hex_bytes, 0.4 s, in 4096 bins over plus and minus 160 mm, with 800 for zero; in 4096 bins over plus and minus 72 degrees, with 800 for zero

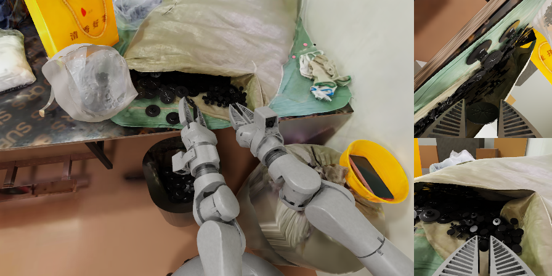R 145 552 424, -29 37 88, 95 0 31, 15. L -2 536 409, -20 20 96, -73 -69 -1, 48. Camera 601, 9 87 48, 100 -10 0

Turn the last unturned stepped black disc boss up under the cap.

90F7077639346E67FDE9E7E07D37D187476F5C3B80
